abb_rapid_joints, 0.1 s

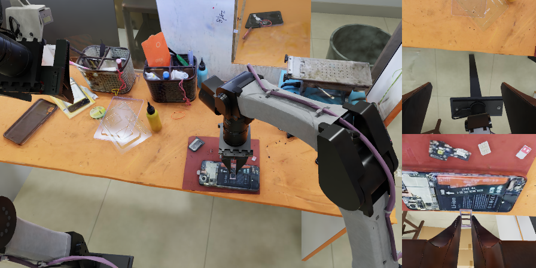R joints 43 124 102 -70 0 44, 264 -28 53, -2 -1 -100, -1 -100 1, 12. L joints 10 85 111 -88 6 10, 271 348 306, 47 -2 -88, -3 -100 1, 87. Camera -76 -2 712, 55 8 -83, 8 -100 -4
T_ROB_R: MoveAbsJ [43.3,124.3,102.3,-69.6,-0.1,43.6], vmax, fine, tool0;
T_ROB_R: g_MoveTo 12.5;
T_ROB_L: MoveAbsJ [10.3,85.2,110.8,-88.1,6.4,10.2], vmax, fine, tool0;
T_ROB_L: g_MoveTo 87.0;

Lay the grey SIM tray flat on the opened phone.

T_ROB_R: MoveAbsJ [43.3,124.6,101.4,-68.4,-0.2,43.6], vmax, fine, tool0;
T_ROB_R: g_MoveTo 8.7;
